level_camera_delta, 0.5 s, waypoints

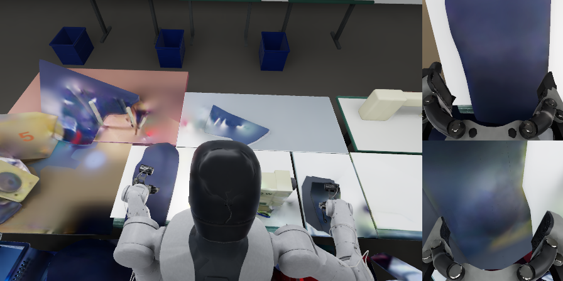R 677 1245 415, 36 86 36, 93 -28 -25, 121. L -353 1147 496, -8 83 55, 96 22 -19, 120. Camera 1301, 0 82 57, 100 0 0

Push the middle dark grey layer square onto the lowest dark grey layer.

R507508503499502499500 L501500500500500500501
